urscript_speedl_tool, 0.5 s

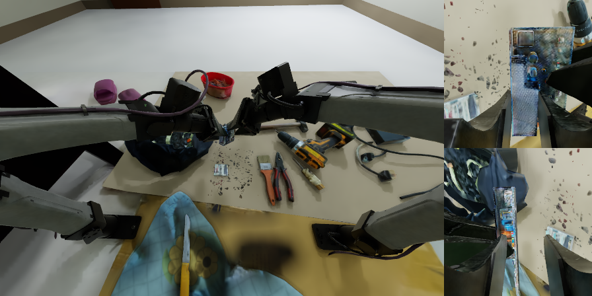R 38 357 308, -62 67 40, 73 69 -2, 36. L -8 363 289, 62 63 47, 72 -70 -2, 23. Camera 510, -2 85 53, 100 2 0

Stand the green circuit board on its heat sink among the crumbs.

speedl(in_tool([0.000, 0.001, 0.006, 0.01, -0.01, -0.01]), a=5) # right
rq_move(153) # right
speedl(in_tool([0.000, 0.000, 0.000, 0.00, 0.00, 0.00]), a=5) # left
rq_move(255) # left
